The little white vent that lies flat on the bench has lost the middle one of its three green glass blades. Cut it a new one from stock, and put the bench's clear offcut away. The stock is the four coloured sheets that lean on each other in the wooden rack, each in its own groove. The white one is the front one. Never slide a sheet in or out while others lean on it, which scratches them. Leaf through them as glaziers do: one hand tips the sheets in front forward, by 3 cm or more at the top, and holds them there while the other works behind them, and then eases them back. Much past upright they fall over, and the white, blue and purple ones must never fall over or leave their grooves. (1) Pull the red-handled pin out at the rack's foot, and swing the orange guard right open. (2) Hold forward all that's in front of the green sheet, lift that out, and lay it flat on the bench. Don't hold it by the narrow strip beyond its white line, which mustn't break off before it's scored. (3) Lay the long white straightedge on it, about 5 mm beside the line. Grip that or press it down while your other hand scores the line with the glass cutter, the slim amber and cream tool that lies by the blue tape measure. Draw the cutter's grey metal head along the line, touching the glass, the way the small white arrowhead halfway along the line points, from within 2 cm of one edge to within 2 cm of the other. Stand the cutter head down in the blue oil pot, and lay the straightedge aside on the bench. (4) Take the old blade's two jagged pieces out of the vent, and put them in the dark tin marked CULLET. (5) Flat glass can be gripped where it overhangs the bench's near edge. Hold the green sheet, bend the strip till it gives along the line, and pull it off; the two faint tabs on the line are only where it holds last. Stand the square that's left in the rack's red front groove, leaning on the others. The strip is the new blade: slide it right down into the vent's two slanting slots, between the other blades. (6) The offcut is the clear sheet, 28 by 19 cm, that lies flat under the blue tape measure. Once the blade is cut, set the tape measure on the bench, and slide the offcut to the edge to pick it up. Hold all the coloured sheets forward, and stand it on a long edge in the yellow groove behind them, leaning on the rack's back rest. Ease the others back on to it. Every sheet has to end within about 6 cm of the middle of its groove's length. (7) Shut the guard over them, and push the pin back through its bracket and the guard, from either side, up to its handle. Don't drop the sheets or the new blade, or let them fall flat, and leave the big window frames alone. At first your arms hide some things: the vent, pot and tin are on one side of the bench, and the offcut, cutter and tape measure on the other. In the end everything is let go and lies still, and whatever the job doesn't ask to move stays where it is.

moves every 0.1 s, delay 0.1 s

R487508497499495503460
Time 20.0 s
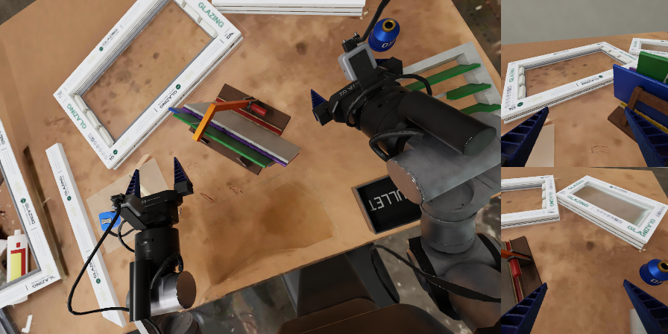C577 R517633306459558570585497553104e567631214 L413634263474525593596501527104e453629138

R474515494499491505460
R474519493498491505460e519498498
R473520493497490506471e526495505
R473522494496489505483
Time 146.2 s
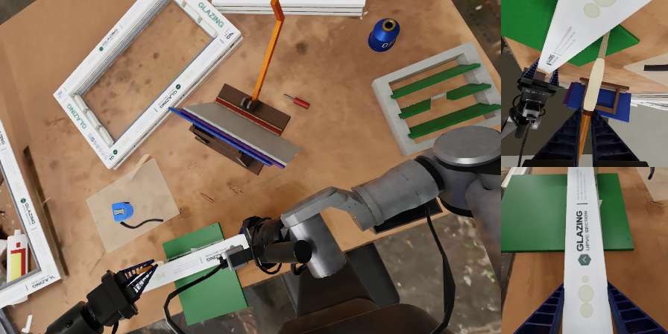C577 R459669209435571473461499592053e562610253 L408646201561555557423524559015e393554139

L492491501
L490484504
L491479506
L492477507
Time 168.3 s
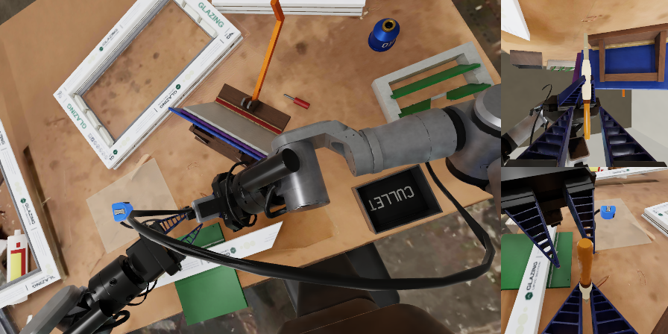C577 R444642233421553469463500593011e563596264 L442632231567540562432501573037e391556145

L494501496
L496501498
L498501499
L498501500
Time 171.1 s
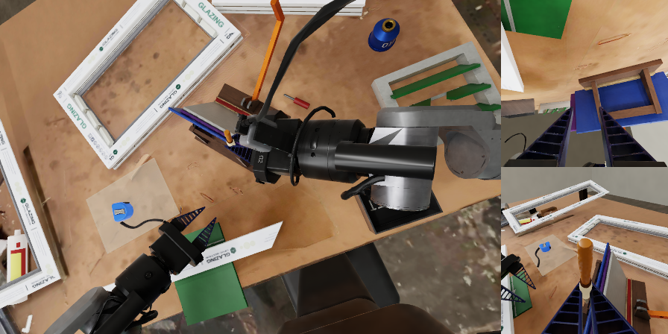C577 R466612270407533516520507598012e595596252 L443650232542568560428483568037e391557146

R515495514497506500490 L503504501496501505500
R522495520495509499490 L498508500494500509500
R526493526495511498490 L498508500494500510500
R515495514497506499490 L502503500497500505500
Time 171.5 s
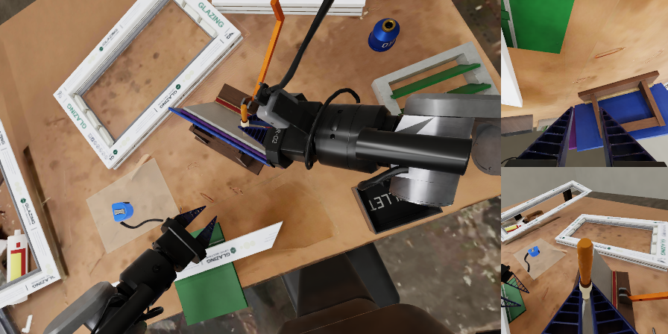C577 R474609278410535526532512594012e600592251 L441653232533577555430481568037e391556151

R516498514497505498490 L500502499495501505500
R523500519495508497490 L496505496493501508500
R528499526495510497490e513489493 L496504497493501509500
R517500515497506498490e508496495 L500503498495501505500
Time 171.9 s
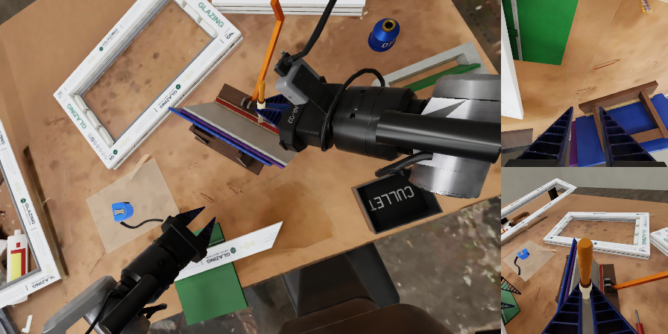C577 R482608285414540532541516590012e604587250 L439656231524585548431480570037e390555154

R518502516498505498490 L499501498495501505500
R524504520497506497490 L494503493493501508500
R529505526497508496490 L494503493492502509500
R518502515498505497490 L498501496495501505500
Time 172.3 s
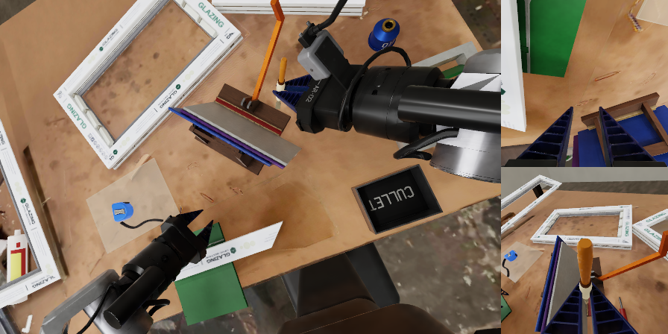C577 R491609293419545538550518585012e608583248 L437657229516591539433481572037e390555158

R517504514498504497490 L497500496495502505533
R524507519498506497490 L494502491492502507533
R529508525498507496490e508493493 L492501491492502508520e500505509
R517505514498504498490 L496500495496502505500e500505504
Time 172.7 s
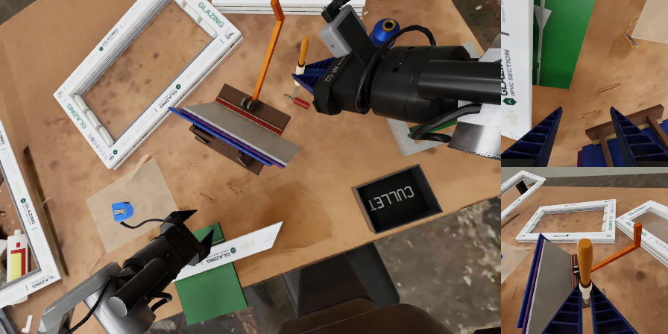C577 R499611300424550543557518580012e612579246 L434658225508596528436483575068e390555162

R517505515499504498490 L497500493495502505500
R523508519499505497490 L493501488492503507500
R529510524499506496490 L492500488492503508500
R518507515500503498490 L495500493495502505500
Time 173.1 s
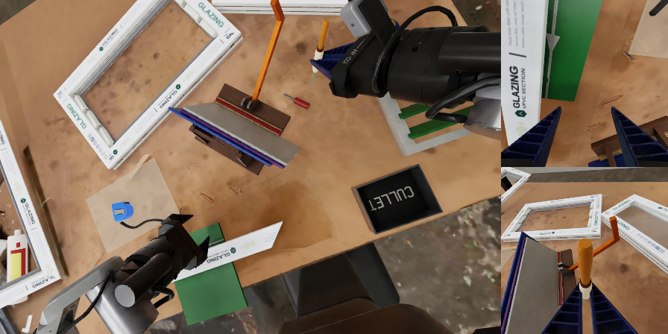C577 R507614308429553546562516576012e613577245 L431659221499598519439485578069e390556165

R518507515500503498490 L495500492495503505500
R523510519500504497490 L491500487492503507500
R528511524500505497490 L490500485491503508500
R517507514500503498490 L494499492495502505500
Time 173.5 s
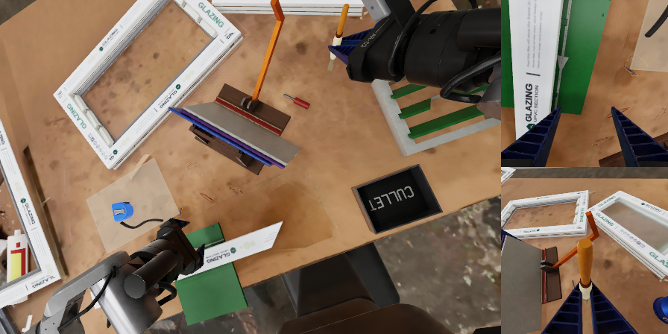C577 R516617315434556550566514573012e615574243 L428659216491599508443488581069e391556168

R518507515501503498490 L494499491495503505500
R523510519502504498490e502505495 L490499486493504508500
R529514523501505498490e502507495 L489500483492505509500
R517508513 L495500490495503505500
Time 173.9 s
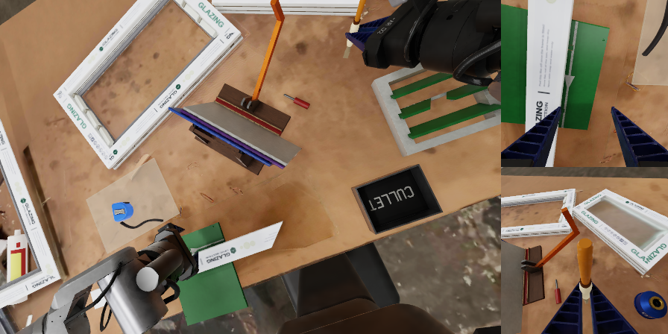C577 R524621322438557554570510571012e616575242 L424659210481598499447491584069e391557172

R516507514501502499490 L496499489495503505500
R521510519503502499490 L492499485494504507500
R528515523502504498490 L491500482493505508500e501510508
R519512514501503499490 L494500489495503505500e501509505
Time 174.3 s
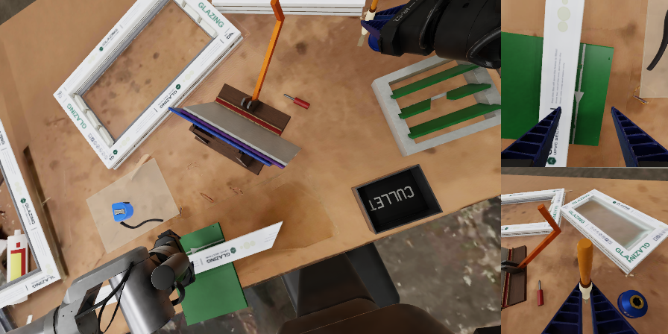C577 R532624329440556557572507569012e616576241 L420659204472596491452494587069e392559175

R517510515502503500490 L496500489495503505500
R521512519502502500490 L493500485494504509500
R525515520502503499490 L493501483493505509500
R516509514502503499490 L497501489496504505500
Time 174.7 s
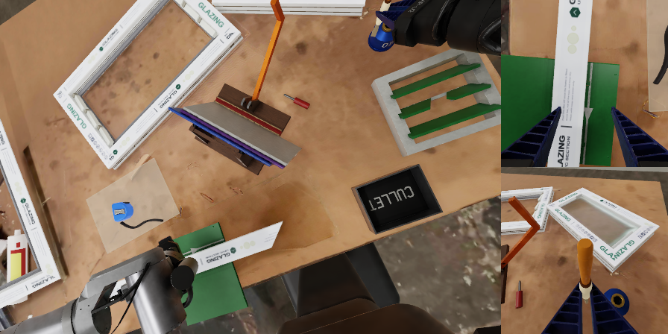C577 R540629336443555561575504567012e616578241 L417659198462591485456497590069e393563179

R512506511 L498501492497503504500
R512506511502501500490 L499501491497503505500
R513506512e497512499 L499501492497503505500
R510507508e497511499 L499501493497503503500
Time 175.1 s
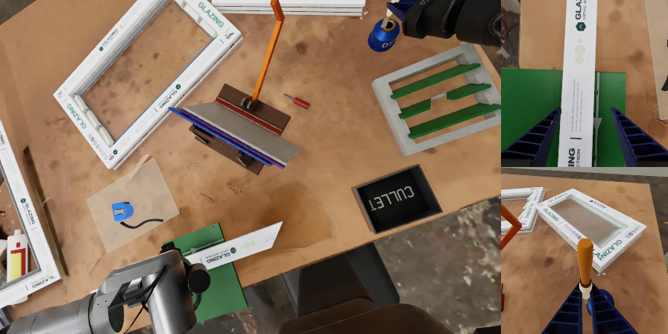C577 R545632341445554563576501565012e615581241 L416660194455587482459498591069e394566183

R509504508501502500490 L499501495498502503500
R507502507 L499501496499501503500e504500509
R504502505 L500501497499501502500e504499508
R504502504 L500500499499502501500
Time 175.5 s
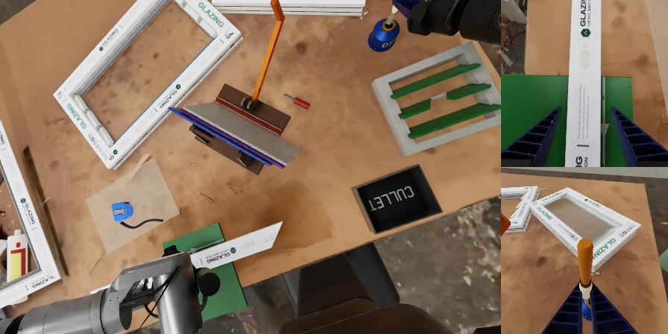C577 R549634344446553565577500564012e614584241 L416660192451585480461499592069e395567186

R504502504501500500490 L500500498499502501500
R505503504 L499500498499502502500
R504502504 L500500499
R503500503
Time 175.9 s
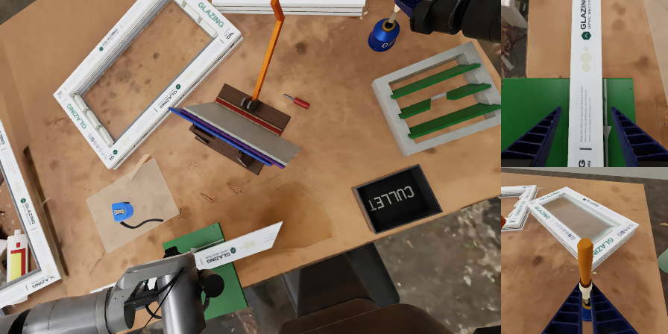C577 R550635345446553565577500564012e613585241 L415660191449583479462500593069e396568187

R501499501
R500499501
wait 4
R500508500
R500516500
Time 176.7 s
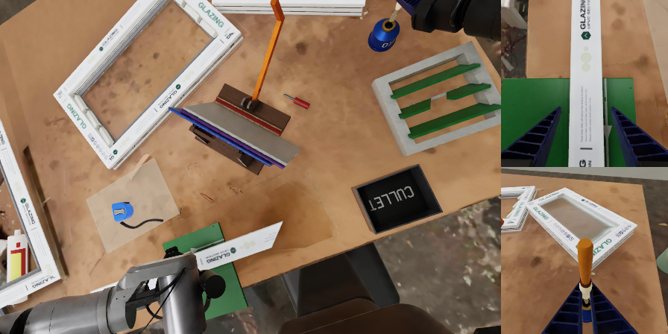C577 R551635346446553565577499564012e613586241 L415660191448583480463500593069e396568187

R500521500
R500520500
R500519500 L497507498
R501516500 L495513498
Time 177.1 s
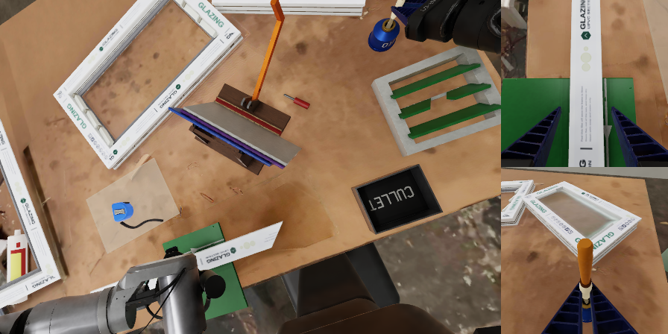C577 R550643346446553565577500564012e611590241 L415661191448583480463500593069e396568187

R501512501 L495514497
R500507501 L496510498
R500506500 L497508498
R500507500 L497507499
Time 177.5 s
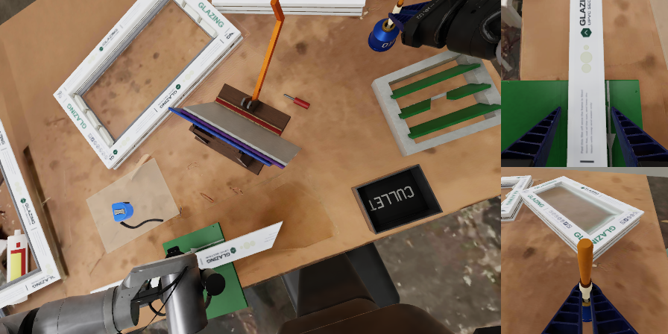C577 R551648346446553565577500564012e610593241 L414665190448583480463500593069e396570186

R500508500 L497507499
R500506500 L497506499
R500505501 L498506499e499509495
R500506501 L498507500e499510495
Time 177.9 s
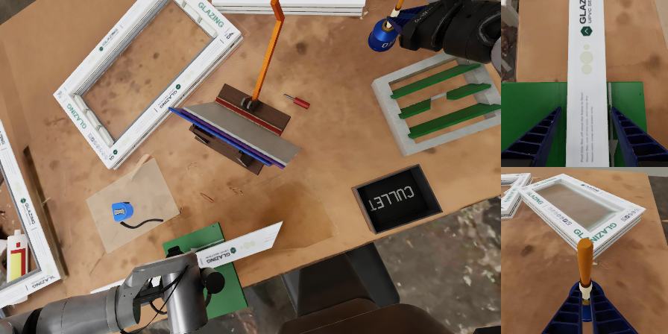C577 R551650346446553565577500564012e609594240 L413668189448583480463500593069e395572186

R500505500 L498506500
R500502500501501500531 L498503500
R500501500501501500531
R500502499500500500524
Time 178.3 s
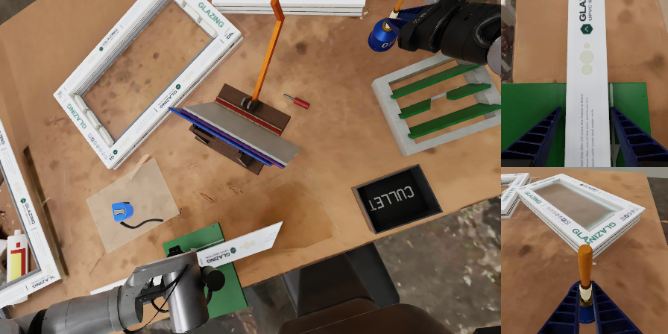C577 R551652347446552566577499564027e608595240 L412670189448583480463500593069e395574184

R501502499499500500505
hold
hold
hold
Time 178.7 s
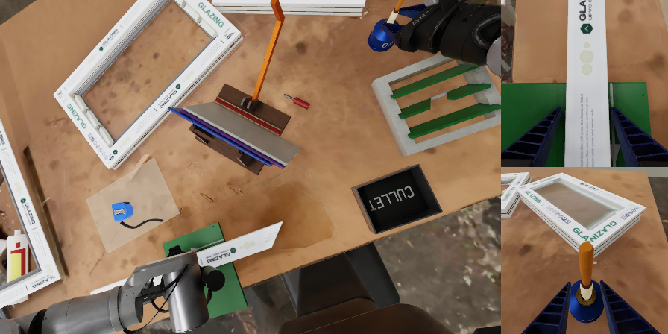C577 R551652346446552566577499564041e608595240 L412670189448583480463500593069e395574184

L500500501500500501460
L500500500500500501460
L500500500499500500460
L500500500499500500460
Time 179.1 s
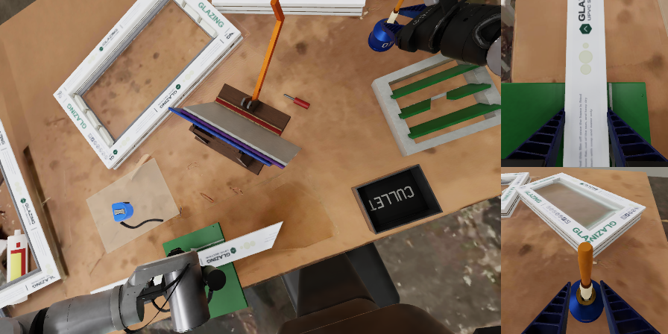C577 R551652346446552566577500564041e608595240 L412670189448583480463500593053e395574185

L500500500500499500460
L500500500500499500460
hold
hold
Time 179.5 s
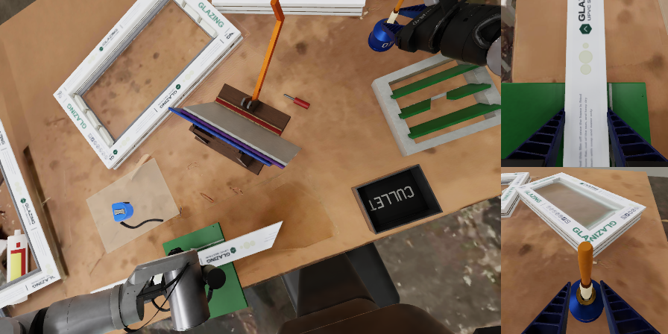C577 R551652346446552566577500564041e608595240 L412670189448583479463500593053e395573185

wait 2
L499486501500502500490
L497472502
R507493491 L488468509501509500490
R514486482 L481471514501516500490
R511488485 L486481510501512500490
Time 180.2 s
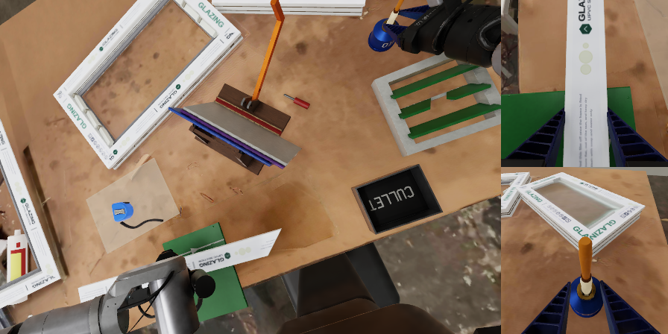C577 R553650344446553566577500563041e610594239 L409660191447583484472501596053e393566181

R507492486497503503484 L483490508501512500490
R508492484494507506484 L475494510500517500490
R508494483493509507491 L469493510500518501490
R505497483491510508500 L470494511500518501490e496486457
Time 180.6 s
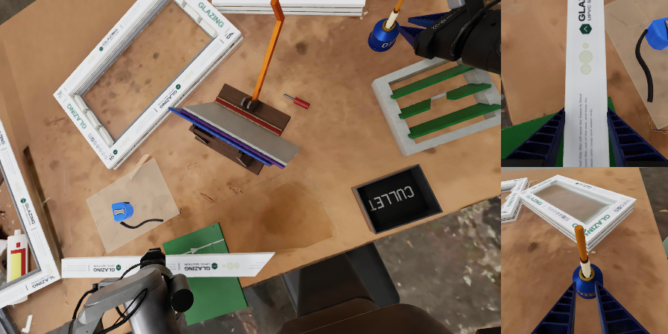C577 R557647338448554566582509557026e617588234 L400656195444583496494500600053e391558170

R505498483490512508500 L469494511501518500490e498487456
R505497483490512508500 L468495510501517500490
R504497481490511508500e507498485 L467495510500516501490
R506497481490512507500e506502483 L467497511500516501490
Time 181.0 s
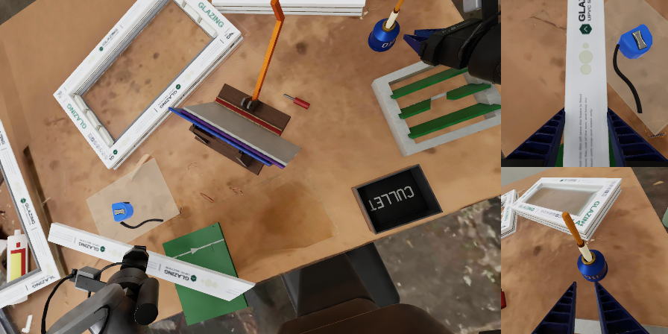C577 R559646331453558566588527539026e621583230 L387654200446583512522500597053e391552154

R504496485493510506500 L469497509501513501490
R503497489496507504500 L472498507501510501490
R503498490496507504500 L475498508500510501490
R503498489495507504500 L475497508500510501490
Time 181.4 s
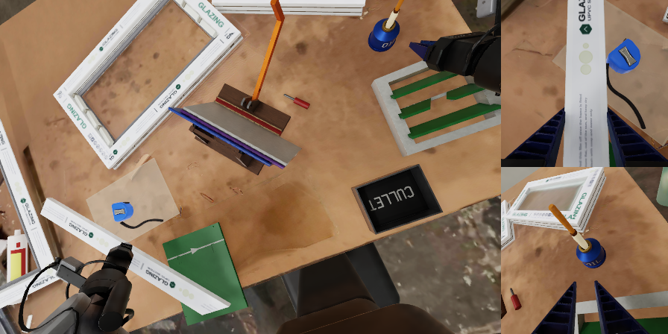C577 R562645325458562566590537522026e622584224 L376654204449583523541500591053e393547146

R503498487494508504500 L470498510501511500490
R504498486494510505500 L465499511501513500490
R503498487495509505500 L466499509500511501490
R503498486495509505500 L466499509500511501490
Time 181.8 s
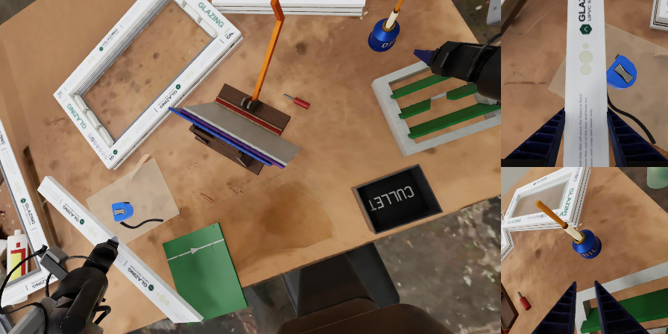C577 R563645320463565566589545507026e623585220 L365654208455583532558500581053e394545142

R504498485494510505500 L465499512501513501490
R503499487495508504500 L467499511501511501490
R503499487495509504500 L468500510500511501490
R504500485494511505500 L466501511500512501490
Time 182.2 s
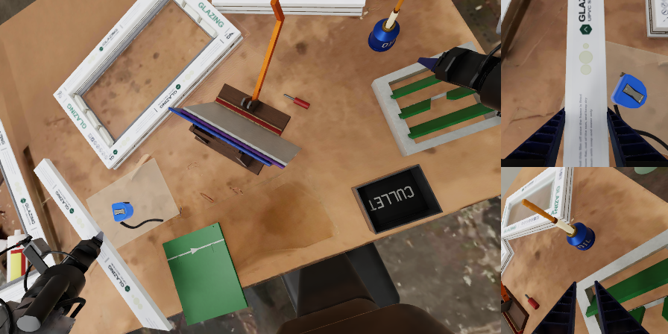C577 R565645314467569565586550490026e624587216 L352654212462583540572500569053e394546143

R502500487495509504500 L467500509501510501490
R502501488495508504500 L466503507501509501490
R502501487495509505500 L468505506501508501490
R502500492497505503500 L470506505502507501490e495520508
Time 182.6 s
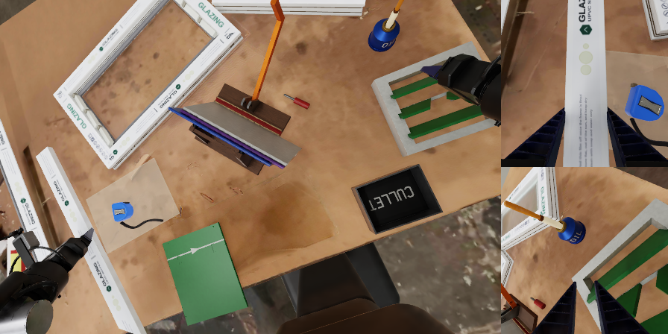C577 R566646309472572563580554474026e623589212 L343656214468584544581500558053e392549147

R501500493497505502500 L466506506502508501490e495527508
R502500495498504501500e498507496 L472505505502507501490e496525506
R500502492497506503500e496509493 L469511502502507500490e496533508
R501502489495510505500 L466517499502507500490
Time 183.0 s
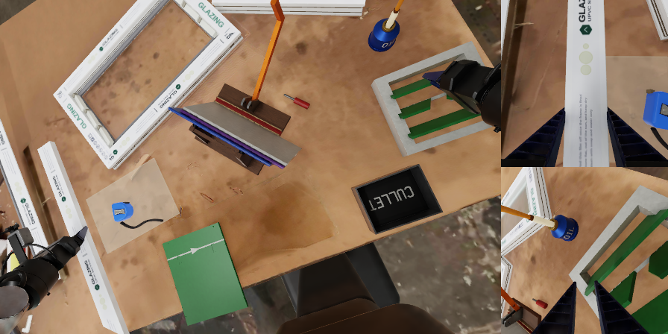C577 R567646306474575562575555464026e623591210 L334659216473583548587501549053e391557151

R501502489495509505500 L469517496501504500490
R501504487494510505500 L481515497
R502506484493513506500 L491516500
R500508483492514507500 L499516501
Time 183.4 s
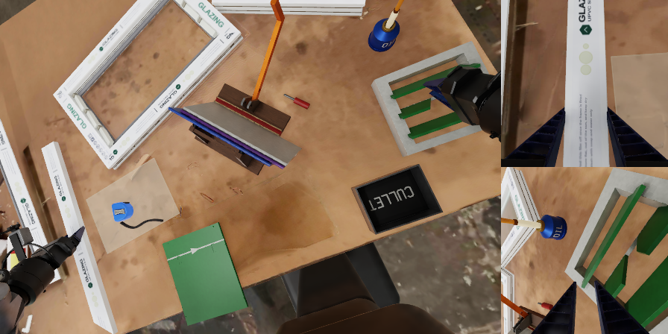C577 R568648300478578558564557448026e622594207 L325667215475583550590501544053e390571155

R500509483491515507500 L499514501
R500505490495508504500 L498506502
R498504493497506503500 L500501501501500500515
R499507491495509504500 L500499501501501500515e501505495
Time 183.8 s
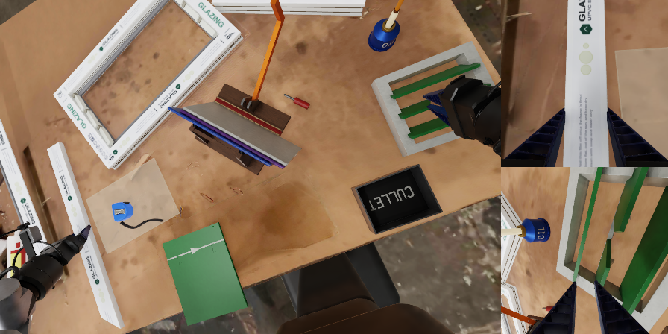C577 R568651295481582554549555432026e620597205 L324672215475583550590500544053e391576157

R498507490494509505500 L500499501500500500513e501505496
R498503495498504503500e495508497 L501500502
R498502497499503502500e495508497 L502500502
R499503497498504502500 L502500501
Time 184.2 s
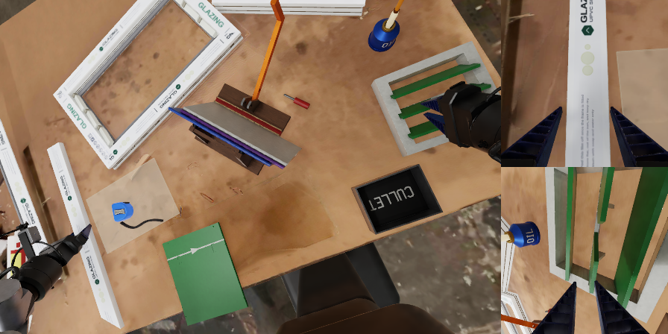C577 R568654292482585550539553425026e618600203 L324671215475583550590501544067e391577156

R499503496497505502500 L502500501
R499504495497505502500
R498503496498504502500
R498503496498504502500
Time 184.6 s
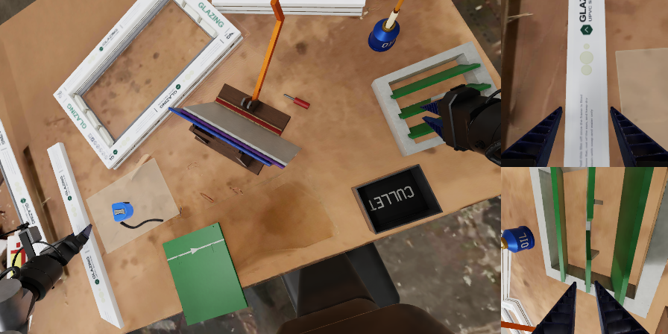C577 R568656290483586548532550420026e617602203 L324671215475583550590500544067e391577156

R499502497498502502500
Le501505497
Le501505497
L502501502
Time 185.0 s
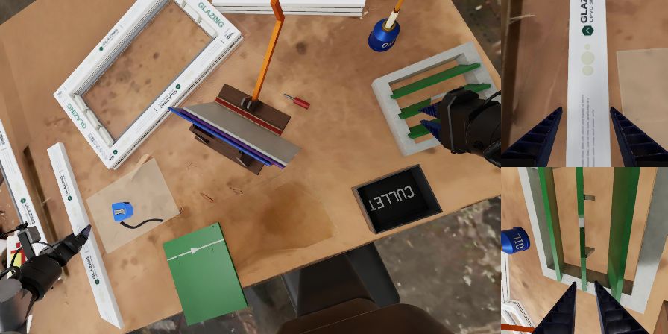C577 R567657289483587546529549418026e617602202 L324671215475583550590501544067e391578155

L502501501
L502501501
hold
hold
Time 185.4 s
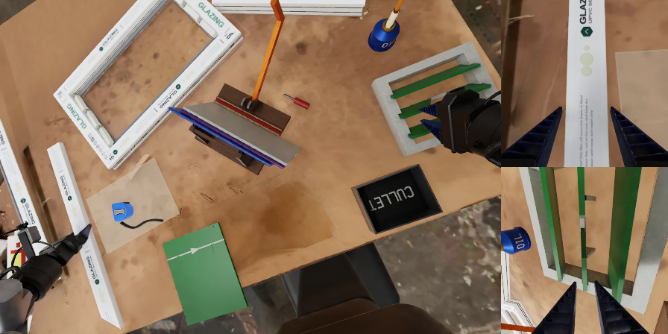C577 R567656289483587546529549418026e617602203 L324671215475583550590501544067e391578155

hold
R499507504
R498512507
R496513506
R497509504
R498508504
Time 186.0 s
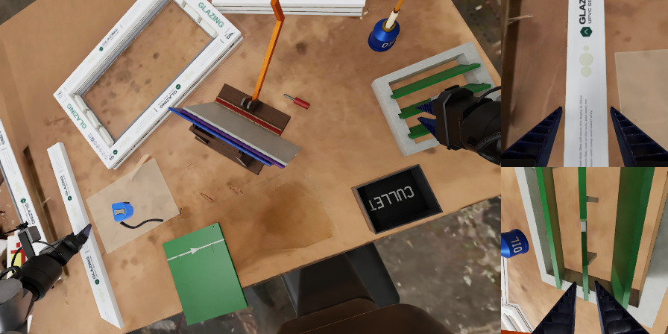C577 R567660291483587546529549418026e616604204 L324671215475583550590500544067e391578155

R498507504
R497506503
R497506502
R497506502
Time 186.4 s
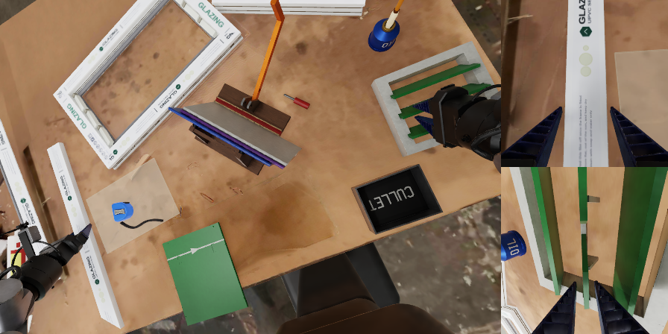C577 R567663293483587546529549418026e615605205 L324671215475583550590500544067e391578155

R498506503
R498505503
R498503501
R498501500
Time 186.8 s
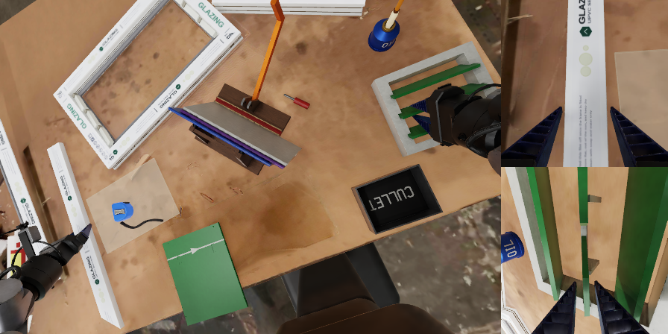C577 R567665294483587546529549418026e614606206 L324671215475583550590500544067e391578155

R498500500500500500474
R498500499500500500474
R498501499500500500488
R498501499500500500495
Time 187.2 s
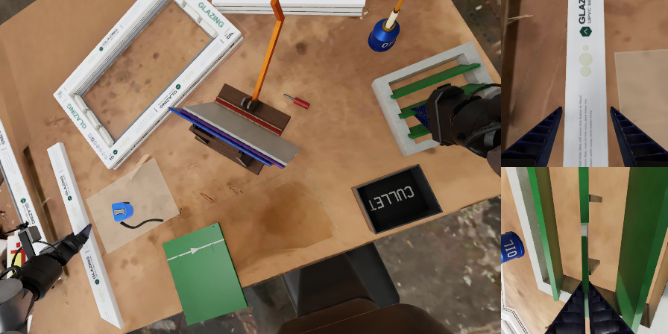C577 R567665294483587547530549418007e614606206 L324671215475583550590500544067e391578155

R498500499500500501495
R499501499500500501495
hold
hold
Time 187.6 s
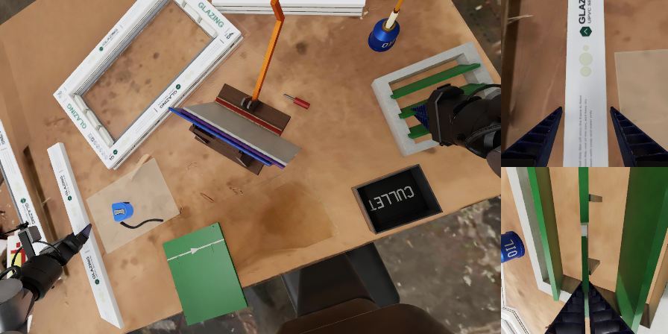C577 R566665294483587547529550418007e614606205 L324671215475583550590500544067e391578155

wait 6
L501486498
L502472496
L505472498498503503471
L513482504496506504471
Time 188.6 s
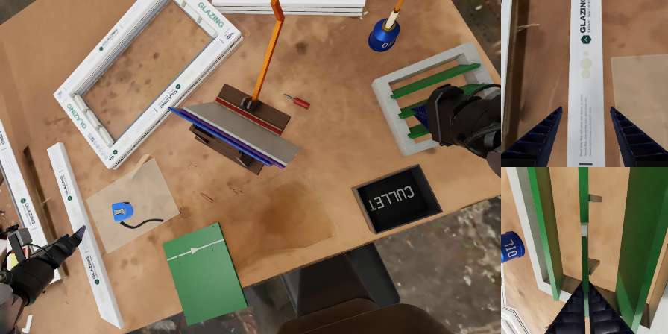C577 R566665294483587547529550418007e614606205 L325664214475583550590501544061e391571152

L521494510493509507483
L524500514491511511500
L532504509492514511500
L533502503494515510500
